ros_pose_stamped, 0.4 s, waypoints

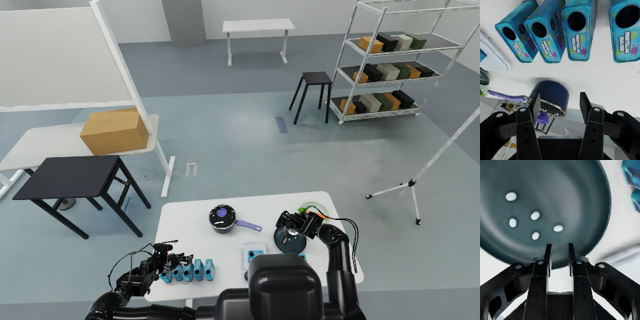R 431 -177 69, 10 15 -98, -82 58 0, 23. L 317 357 176, 48 -39 -79, 29 92 -27, 56. Camera -77 63 1296, 69 0 -73, -3 -100 -3
right_pose: {position: {x: 0.4307, y: -0.1774, z: 0.0687}, orientation: {x: -0.459, y: 0.884, z: 0.041, w: 0.080}}
right_gripper: {position: 0.0226}
left_pose: {position: {x: 0.3167, y: 0.3571, z: 0.1764}, orientation: {x: 0.104, y: 0.940, z: -0.175, w: 0.273}}
left_gripper: {position: 0.0556}

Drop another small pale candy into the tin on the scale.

right_pose: {position: {x: 0.4323, y: -0.1811, z: 0.0652}, orientation: {x: -0.457, y: 0.885, z: 0.039, w: 0.077}}
right_gripper: {position: 0.0237}
left_gripper: {position: 0.0562}
